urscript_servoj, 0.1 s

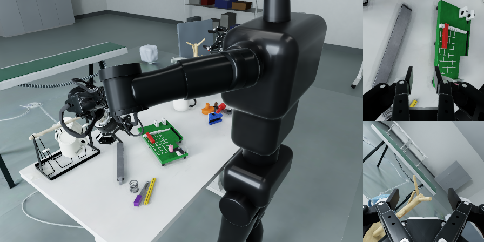R joints 14 -54 63 66 26 27 1, 510 -477 315, 99 16 -2, 12 -69 72, 87. L joints -66 51 -2 -61 87 -49 -38, 396 255 143, 12 -57 -81, -33 -80 51, 35. Camera -257 801 704, 50 -69 -52, -81 -59 0
servoj([0.2509, -0.9493, 1.1047, 1.1584, 0.4620, 0.4677, 0.0090]) # right
rq_move(0) # right
servoj([-1.1495, 0.8839, -0.0296, -1.0724, 1.5127, -0.8509, -0.6603]) # left
rq_move(154) # left

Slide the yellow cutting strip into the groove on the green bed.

servoj([-1.2200, 0.8988, 0.0661, -1.1948, 1.5551, -0.8372, -0.6039]) # left
rq_move(156) # left
